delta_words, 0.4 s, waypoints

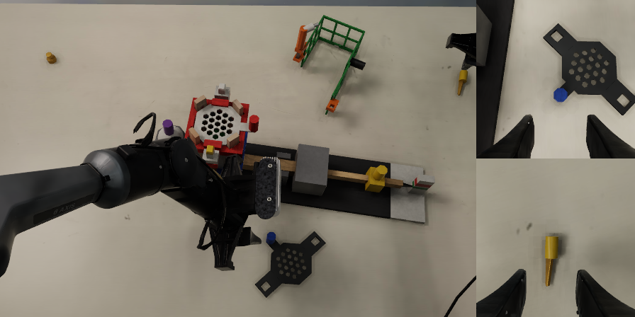R 453 631 509, 10 94 32, 95 0 -30, 40. L 31 631 200, 50 87 -4, -7 -1 -100, 41. Camera 705, 1 90 44, 100 -1 0

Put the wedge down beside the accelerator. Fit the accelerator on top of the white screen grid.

R right 5 down 35 away 12 tipaway 0 close 1 L right 15 down 19 near 9 tipaway 1 close 1
